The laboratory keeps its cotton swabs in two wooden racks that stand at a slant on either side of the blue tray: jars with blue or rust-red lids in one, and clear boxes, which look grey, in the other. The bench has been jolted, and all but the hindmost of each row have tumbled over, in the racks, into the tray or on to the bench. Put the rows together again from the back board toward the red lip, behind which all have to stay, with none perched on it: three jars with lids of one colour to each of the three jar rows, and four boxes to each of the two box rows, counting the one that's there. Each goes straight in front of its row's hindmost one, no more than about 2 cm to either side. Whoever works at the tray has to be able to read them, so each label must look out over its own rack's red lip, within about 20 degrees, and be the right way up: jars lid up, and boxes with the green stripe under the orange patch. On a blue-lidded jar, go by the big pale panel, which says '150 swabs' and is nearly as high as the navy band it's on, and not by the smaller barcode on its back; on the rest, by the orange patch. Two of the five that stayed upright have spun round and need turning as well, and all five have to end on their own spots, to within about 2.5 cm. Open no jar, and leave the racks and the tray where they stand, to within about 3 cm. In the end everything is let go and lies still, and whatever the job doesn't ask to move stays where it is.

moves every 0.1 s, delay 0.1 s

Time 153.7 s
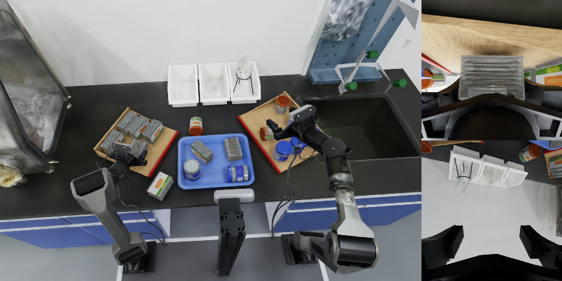C556 R559674390453533582413502450083 L416743401521548585403499524068

L499471490499502516490
L496478489500502520490
L496492491499501514490
L496502494498500508490
L498507497497499503490
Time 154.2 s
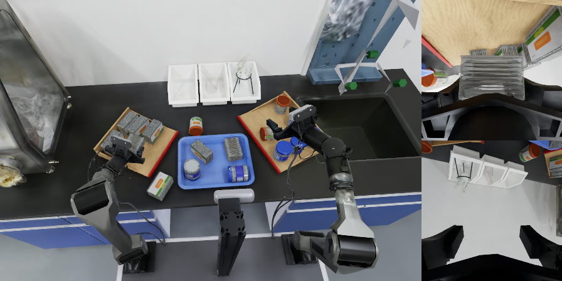C556 R559674390453533582413502450083 L416732398515549586406480528068

L498507498497499502490
L498506498
L497506498
L498505499
L498503499
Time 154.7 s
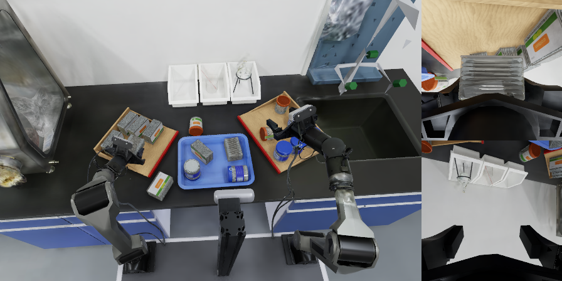C556 R559674390453533582413502450083 L416733398513551585406478528068

L499502500
hold
hold
L505498499500502503490
L510494498501504507490
L511491498501506513490
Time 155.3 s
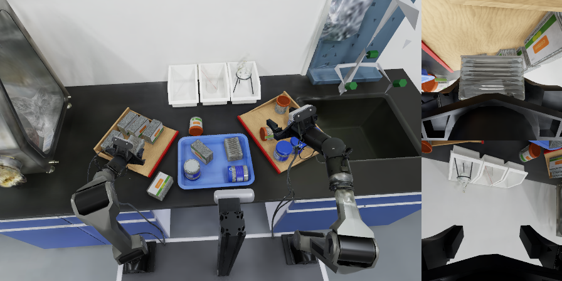C556 R559674390453533582413502450083 L417734398513552584407477529068

L510489499502507518490
L504490501501506521490
L499493502500505523490
L493495503498504524490
L490494506498504524490
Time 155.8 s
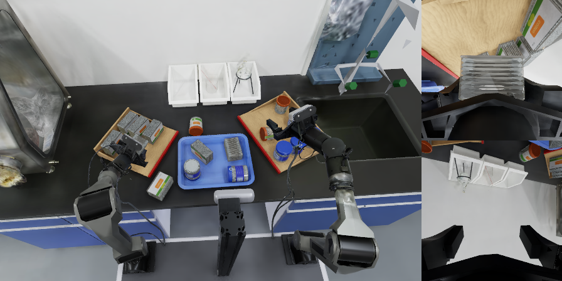C556 R559674390453533582413502450083 L419731397506556582421453538068

L488493508497504524490
L487494508497504524490
L486495507496505524490
L486496507494505525490
L486498507493505524490
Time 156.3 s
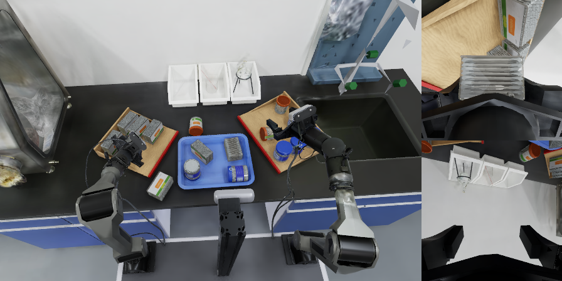C556 R559674390453533582413502450083 L415730400493561579441434547068

L486500507491506525490
L485503506490506525490
L484503505488506525490
L483502504487507525490
L484502503486507524490
